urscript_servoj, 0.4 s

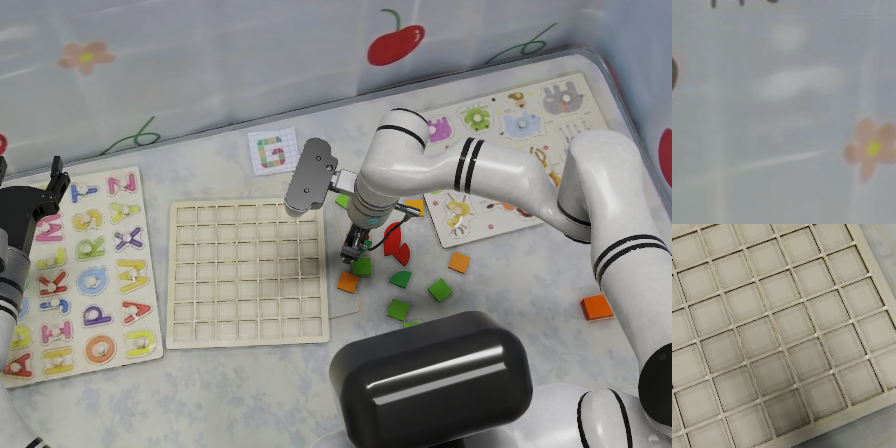R joints 68 103 -132 -59 -113 -73 175, 377 -51 34, 7 12 -99, 84 -55 0, 23. L joints -11 -118 50 87 112 56 -121, 513 327 221, 93 -26 -27, -27 -96 -1, 64. Camera -47 97 1212, 36 -11 -93, -28 -96 0
servoj([1.1785, 1.8029, -2.2990, -1.0235, -1.9747, -1.2705, 3.0617]) # right
rq_move(162) # right
servoj([-0.1992, -2.0581, 0.8746, 1.5227, 1.9613, 0.9774, -2.1106]) # left
rq_move(0) # left

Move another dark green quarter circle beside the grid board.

servoj([1.1554, 1.7816, -2.3289, -1.1126, -1.9336, -1.2842, 2.8157]) # right
rq_move(178) # right
